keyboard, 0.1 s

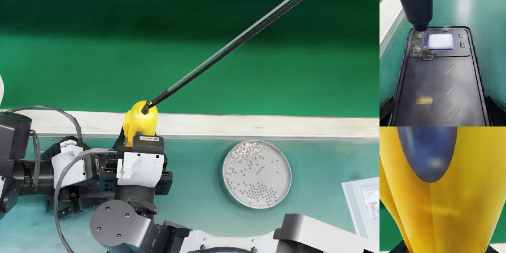R 24 706 262, 1 10 99, 100 2 -1, 39. L -36 852 227, 85 50 17, 20 0 -98, 80. Camera 865, 14 92 36, 99 -15 0

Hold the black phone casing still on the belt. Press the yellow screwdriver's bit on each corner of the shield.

R> x39 L> x41
